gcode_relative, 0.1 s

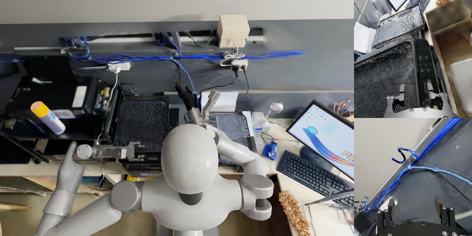R 479 31 544, 94 32 13, 31 -61 -73, 70. L 238 231 356, 22 -85 -48, -90 1 -43, 39. Camera -165 36 1277, 54 2 -84, 1 -100 -2

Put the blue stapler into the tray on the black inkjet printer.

T1 G91 G1 X0.0 Y0.0 Z0.0 A0.0 B0.0 C0.0 S70.6
T2 G91 G1 X0.7 Y0.4 Z6.7 A0.0 B0.0 C0.0 S70.3
